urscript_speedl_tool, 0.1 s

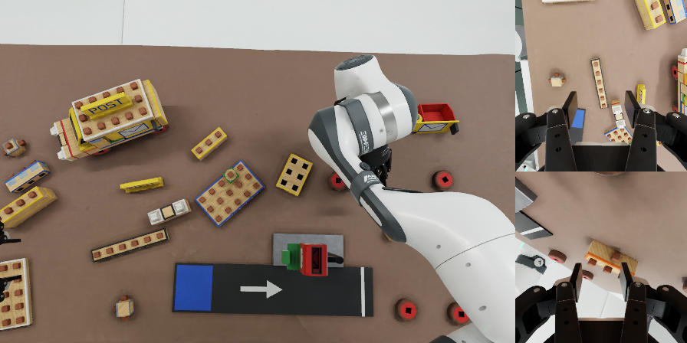R 311 797 71, 35 68 -64, 62 35 71, 43. L -399 585 -61, 0 100 -1, -12 1 99, 57. Camera 878, 2 99 15, 100 -2 0

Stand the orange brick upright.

speedl(in_tool([-0.019, 0.041, 0.066, 0.08, -0.30, 0.61]), a=5) # right
rq_move(128) # right
speedl(in_tool([0.000, 0.000, 0.000, 0.00, 0.00, 0.00]), a=5) # left
rq_move(88) # left
